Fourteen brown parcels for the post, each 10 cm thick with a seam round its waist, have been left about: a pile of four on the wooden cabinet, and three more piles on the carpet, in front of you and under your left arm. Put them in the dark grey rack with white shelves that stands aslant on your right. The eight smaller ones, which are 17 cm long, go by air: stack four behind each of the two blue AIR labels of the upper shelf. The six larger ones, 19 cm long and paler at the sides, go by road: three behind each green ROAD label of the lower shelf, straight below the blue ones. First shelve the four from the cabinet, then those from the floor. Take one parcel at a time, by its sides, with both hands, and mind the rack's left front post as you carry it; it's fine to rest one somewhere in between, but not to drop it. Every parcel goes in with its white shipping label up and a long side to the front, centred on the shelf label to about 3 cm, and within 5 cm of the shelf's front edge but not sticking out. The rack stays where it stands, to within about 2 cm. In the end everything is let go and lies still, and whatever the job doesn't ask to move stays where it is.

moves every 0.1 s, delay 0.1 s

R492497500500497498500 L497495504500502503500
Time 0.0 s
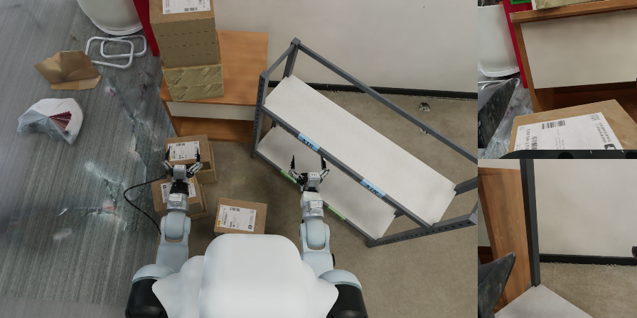C569 R572785364501510600600492500102e570773198 L456782371504505600600507496102e450775205

R484494500501494496500 L494490508500503505500
R470488500502490493493e540496504 L486478515501505509493e450499517
R460484499502486490493e552494509 L483471520502507512493e436497523
R448479499503483487479 L481462526503509517479
R442476500504482487483 L480459528502509517483
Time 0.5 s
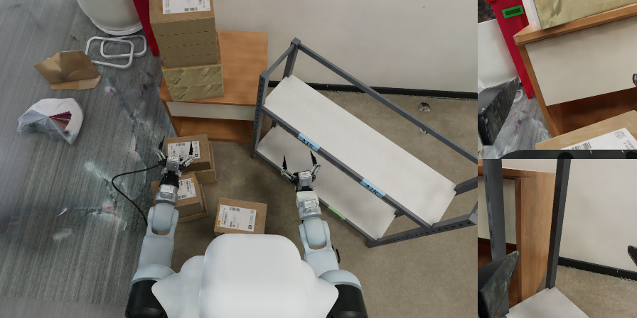C569 R559781364486509599597479516093e584772201 L451774378512506599597522487094e432774212

R441471502505481487470e532501527 L475453529502508518470
R443467504507482486479e531502535 L476452529502508519478
R445461507508482485474 L477450528501508519474
R447458509509483486484 L476451528500508519484
R454451513511485486490 L477448526501507519489
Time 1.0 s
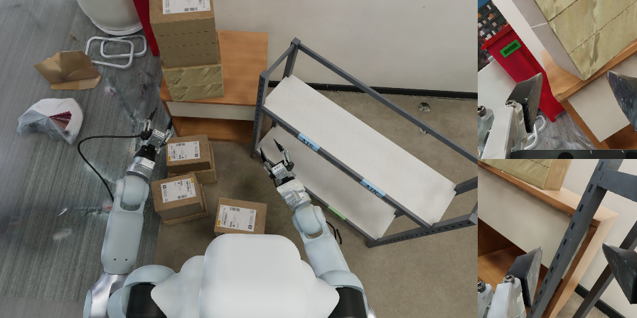C569 R530766367457508590578453541054e598773217 L441752392526511596580553472054e407766232

R457450515510486485500 L478448525501506518500
R462445518511488485500 L482449523500506517500
R466441519512489486500 L484449521499505517500
R471441521511490486500 L489450518499505516500
R476441523510492485500 L492449517500505515500
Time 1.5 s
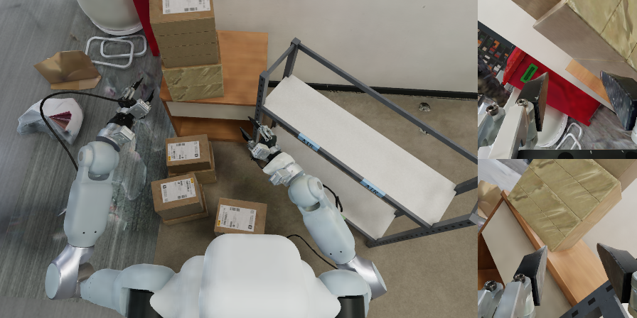C569 R510740376439508579551427546047e604772250 L433726404533521592555575464047e388747252

R481440526510494485500 L494451514500504513500
R483439527510495486500 L496450512500504513500
R488440528508497486500 L500451509501504512500
R490440529506498486500 L501450507501504511500
R493439530505499487500e485451562 L505451505501504510500
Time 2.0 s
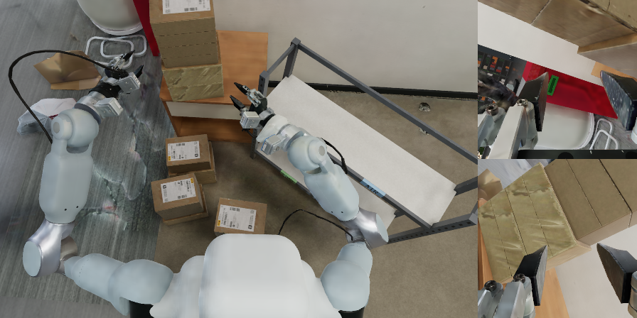C569 R502710390435515574524411539047e605756286 L432702409535529589532586460047e381729269

R495439532504501487500e482447557 L506449504501504509500
R496440533502502488500 L510451503501504508500
R498440533501503488500 L511450502501504508500
R499444532499505489500 L514453501501504508500
R498446531498505490500 L515454501501503507500
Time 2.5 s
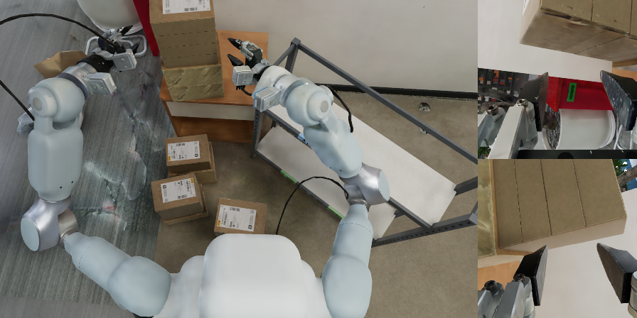C569 R499681405441527576503407536047e597727313 L436678410536534587514590459047e385717285

R498456527498505491500 L514463500500503506500
R499464523498505493500 L512468500501503505500
R499477516498503495500 L508479500500501504500
R499484511499502497500 L507486500e499481502
R501494506 L504493500e496487497
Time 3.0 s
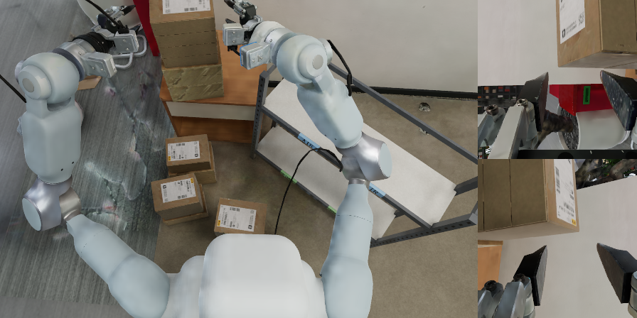C569 R498662416450537579494408539047e589701323 L443662410536537586504591459047e389707296

R500498501e502492500 L497499501
R500501500e503495499 L498501501
hold
hold
hold
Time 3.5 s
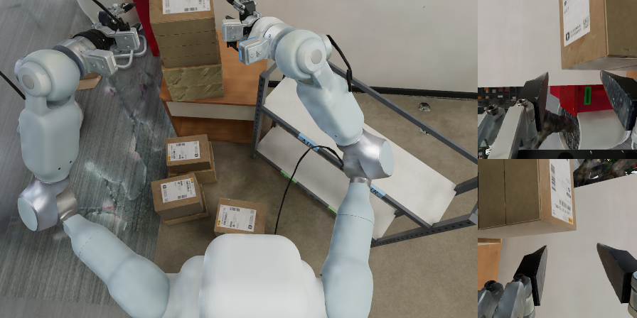C569 R498661416451538579494408540047e589699323 L443661410536537586504591459047e389704295

hold
R499506506 L498507505
R497512511 L497513509
R495524517 L496525517
R494531522 L495530522
R494534523e498511500 L497534524e500509498
R493532522e498508500 L500532523e501509500
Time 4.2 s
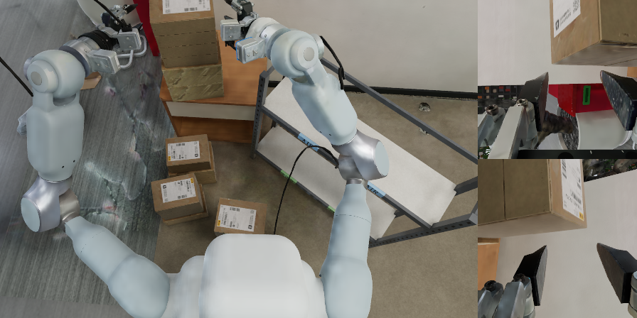C569 R497669424451537579494408539047e587703323 L441669418536536586504591460047e389707295

R493525518 L502527519
R491522514 L505521516
R489514508 L509514511
R488510504 L511510508
R487505501 L512505505
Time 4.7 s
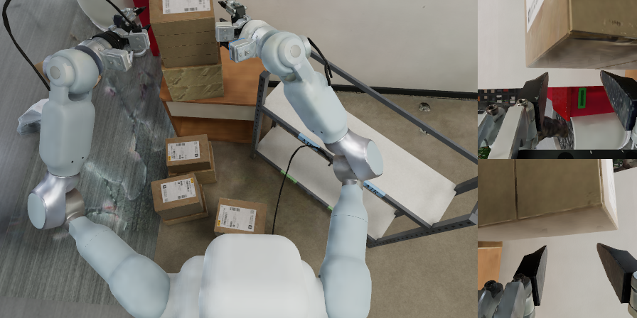C569 R493679431451537579494408540047e585706324 L443679425536537586504591459047e390710296

R487503499e497493501 L513503503
R489501499e499491501 L512501502
R490500498 L515499500
R491494497 L513493499
R491488495 L512488499
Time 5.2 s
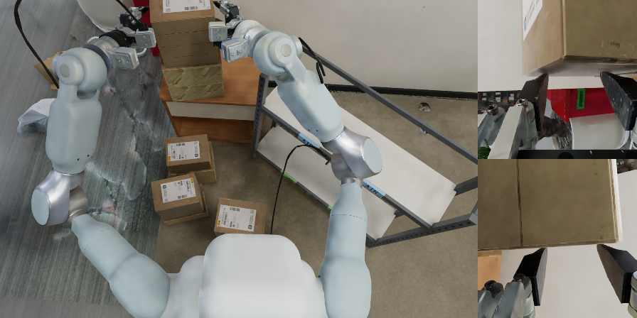C569 R490680432452538580495409540047e583703324 L446680427534538586505591458047e392710298

R491480494 L511481499
R490477494 L510479499
R490484494e498484501 L510485499
R490494494e501491500 L509495499
R492499495 L511501499
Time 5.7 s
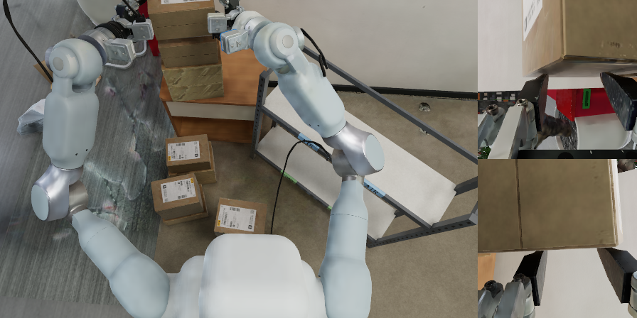C569 R489673432453538580495409540047e582698325 L446673427534537586505591459047e393707301

R492499495 L511500499
R492498495 L511500499
R491498495 L511500499
R491498495 L510500499
R491499494 L510500499
R491499494 L509500499
R491498494 L509500499
R491498494 L509500499
R491499494 L509500499
R491499494 L509500499
R491498494 L509500499
R491498494 L509500499
R491499494 L509500499
R496497488500499500500 L513498495501504501500
R500495481500501501500 L517497492501506501500
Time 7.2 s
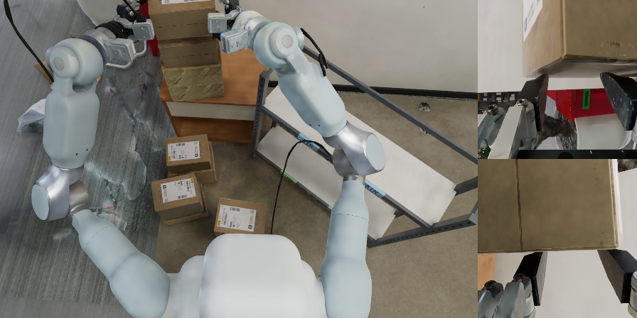C569 R490673432453538580495409540047e584697324 L447673427535537586504591459047e394707301

R508491468500502502500 L525492484500509501500
R513488458501502502500 L531489478500511501500
R520481449502499504500 L538483471501512501500
R525479442502496506500 L543482467501512501500
R528480440502494507500 L547481463501513501500
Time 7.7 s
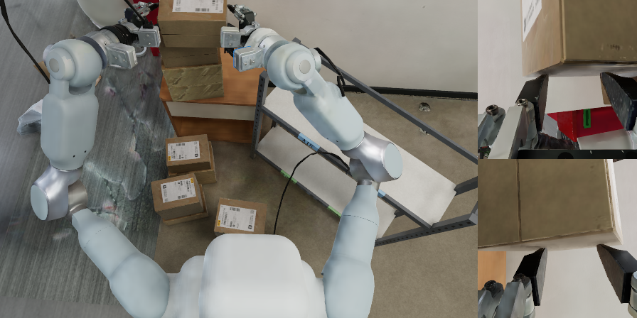C569 R501669416455536582502409541047e596701320 L457669417546538580497591458047e393705301

R529483441503492508500 L549483461501513502500
R531488441503492508500e532534478 L551487460501513501500e499491500
R532492441503493507500e530535475 L554491459501513501500e498492499
R532499442503492506500 L554501460501512501500
R535505444503493506500 L557507458501512501500
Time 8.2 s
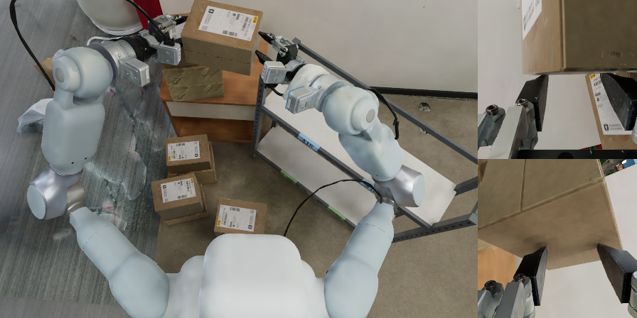C569 R520662387443526578511409539047e615714306 L478663399560538570489591460047e394703301

R539515451503494505500 L559516459501512501500
R541520456503494504500 L560520460501511500500
R541526466502496503500 L559526465500509500500e505510504
R540529473501498502500 L557528469500509500500e507510506
R541533479500501501500e517530440 L557532476500509500500
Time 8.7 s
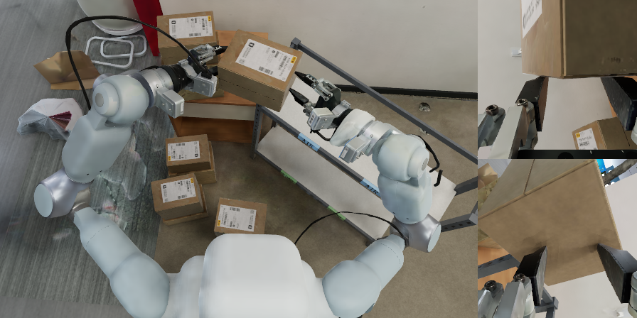C569 R541671365435518573515408536047e630734281 L502671384569538562484591462047e396707303

R542533483500503500500e512527440 L559533481500509500500
R543537488499506499500 L560537487500509501500
R544541491499509498500 L562540491500509501500
R542545496499510498500 L560545496500509501500
R539546499498511498500 L557547499500508501500
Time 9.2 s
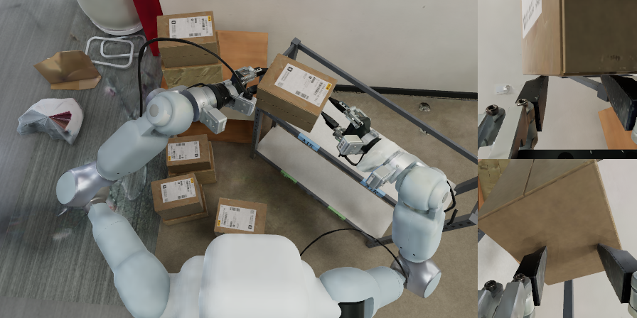C569 R565688359444518581519408534047e631750253 L528689381575537555480592465047e405715309

R535549503498511498500e483525455 L553551504499507501500
R531550505498511497500e481521457 L550552506499507502500
R527552507498510497500 L546554508499506502500
R523550508498510498500 L542553509500505501500e529526507
R517544506498508499500 L536548507500504501500e526525504
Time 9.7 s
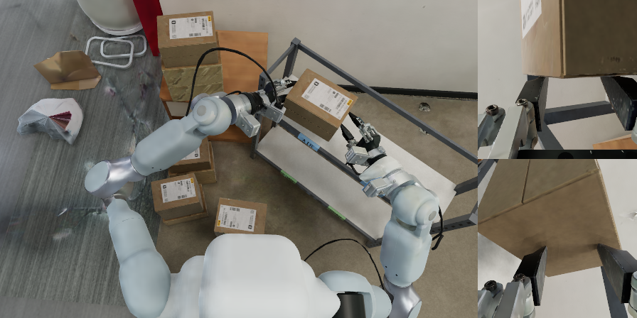C569 R586714363465523591522408532047e620762233 L551713388578538550475592468047e417724315

R512538505498506499500 L531541505499504501500
R508527504499504499500 L525529501499504501500
R505521503499503499500 L520522498500503500500
R500515501 L514516495
R495514500 L509515492
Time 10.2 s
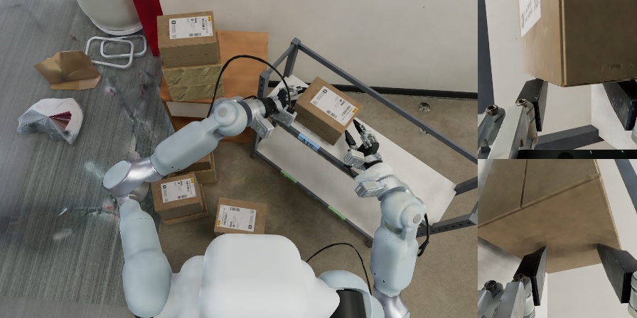C569 R594729365476526594524408531047e613767224 L561729393578539549474591469047e426731316

R494510499 L508511492
R494509499 L508509491
R495506499 L506506492
R496503498 L505504492
R500502495 L501503496
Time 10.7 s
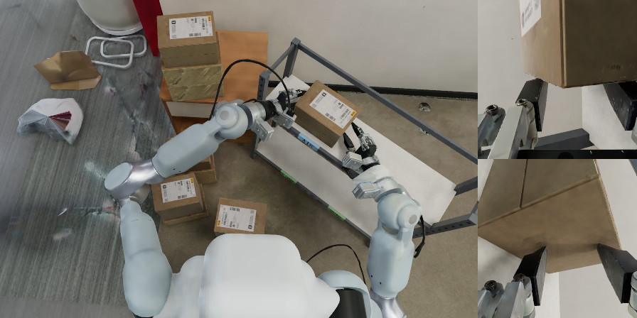C569 R594733366477526594525408531047e611768221 L561733393578539549474591469047e426733315

R504501492 L498503499
R508501492 L494502503
R510501492 L489502508
R508502495 L490501508
R504503498 L493501506
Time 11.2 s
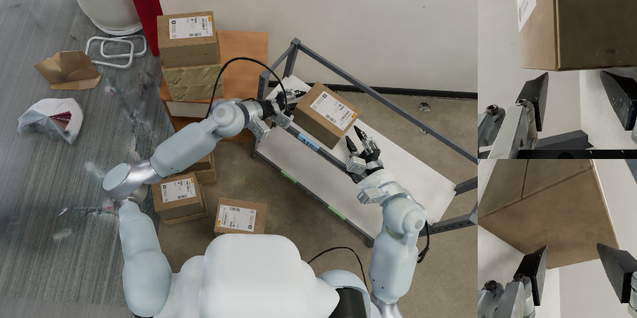C569 R596733362475525593524408531047e610767218 L560734393580539546473591470047e424733315

R502503500 L497500502
R502502500 L497500502
R502502500 L497500503
R501502500 L497500503
L498500502
Re504497497 L498501502
Re503497497 L499501501
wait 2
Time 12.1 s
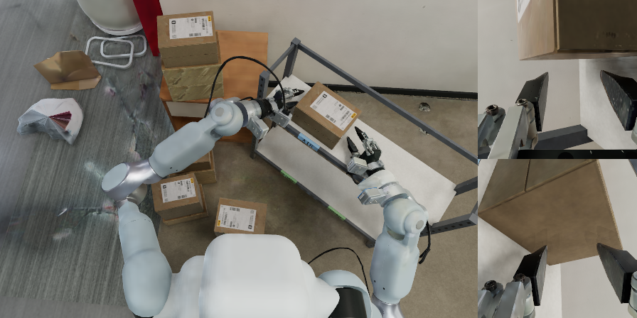C569 R597734362475526593524408532047e611766218 L559734394580539546473591470047e423733314

hold
R502490500501500500500 L494496496
R505479500502500500500 L488492492499500501500
R507461503505500499500 L478484482500499502500
R506449505506500498500 L472477474
R500441510507499498500 L465469467501499501500
R494437515508498498500 L461467464501498502500
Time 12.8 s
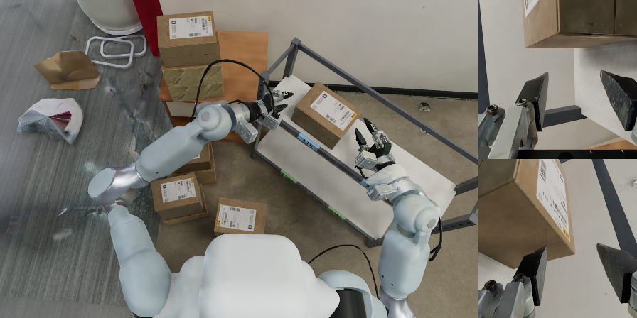C569 R599717363475520595523406526047e617763225 L547729387577542548471590467047e414731310

R483447521507497498500 L460465469501498502500
R474457525506496499500 L460467474501497501500
R461468529504494499500 L455468486501495501500e474490479
R453475533503493498500e524466541 L452469492500494501500e477489480
R448482532501493497500e519465543 L450470503500492500500
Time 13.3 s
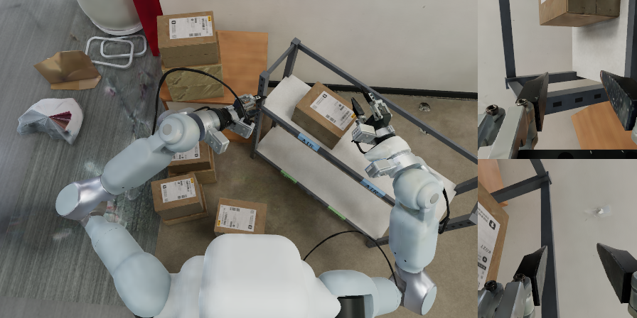C569 R586694376469511594520403517047e630752246 L523714377572545553471589464047e398724300

R448487530500493497500 L450472509500491500500
R445488528499492496500 L449473515500490500500
R445489527497493495500 L447474520500490500500
R442488527495493494500 L446475522499489499500
R439487527494493494500 L446476523499489498500
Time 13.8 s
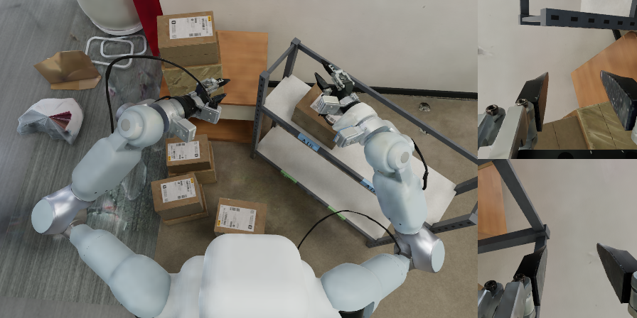C569 R559687392458516589510403523047e631738273 L496701384562546564478588458047e389717291

R439488528494495494500 L446478524499489498500
R439490528494495494500 L445479524499488498500e495496493
R437493526493495495500 L445480525500488497500e496498494
R439496526493497495500 L445482525500488496500
R440500524494498496500 L444487526499489497500
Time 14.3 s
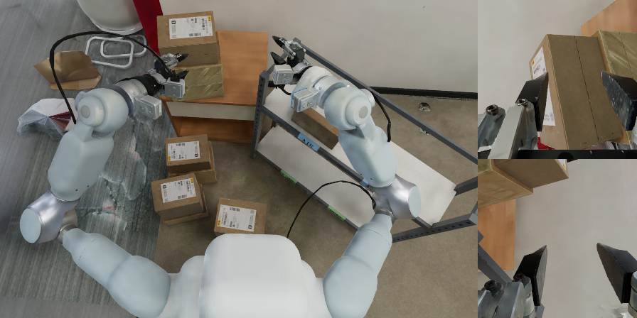C569 R527683406452531582498406535047e614724304 L468691397549545575490588453047e385714287

R441503522494498497500 L446486526500489497500
R451505517495499498500 L454488524501490497500
R461504514496500498500 L462491520501492498500
R474503511497500499500 L474494514500495498500
R482502507498500499500e481495508 L481495510500497498500
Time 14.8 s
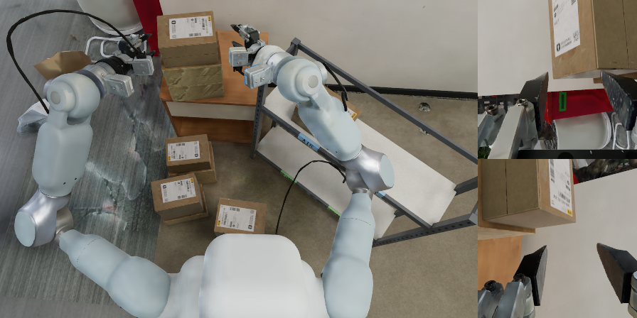C569 R501684416451540578494410542047e595715319 L445686409538543582502588453047e383712286

R493501505 L491497505
R497500501 L498497502
R502499501 L501498500
L502498500
L502498500
